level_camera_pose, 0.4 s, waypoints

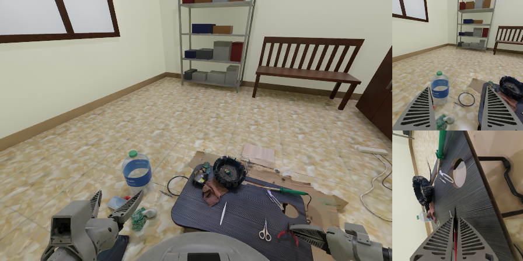R 402 685 316, -62 55 55, 33 83 -45, 7. L -230 433 302, 0 34 94, 100 -3 1, 119. Base. Camera 727, 0 55 84, 100 -1 0
R601671329438555555533583455007 L443608325500534594600497501119 B500500500

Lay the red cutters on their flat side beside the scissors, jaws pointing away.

R601674329438555555533583455001
